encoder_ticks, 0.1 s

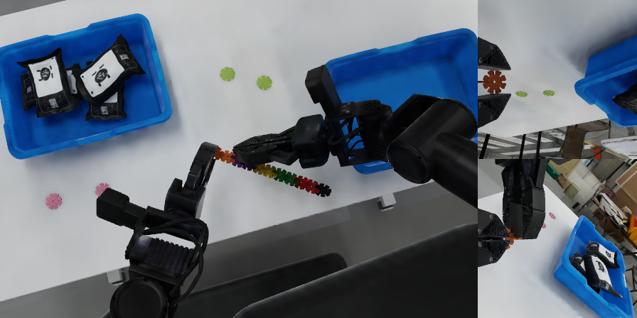R joints -12 -32 42 -81 -43 22 36, 357 -12 113, 19 86 -47, 68 -46 -57, 2. L joints 0 35 -56 -100 114 -21 11, 371 47 101, 68 -45 -57, 48 -32 82, 31. Camera 149 49 1008, 21 -6 -97, -26 -97 0
1916,1682,2526,1122,1560,2298,2462,2,2050,2452,1415,914,3347,1805,2173,31

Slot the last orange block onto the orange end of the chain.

1916,1682,2526,1122,1560,2298,2462,0,2050,2450,1413,914,3350,1810,2171,16
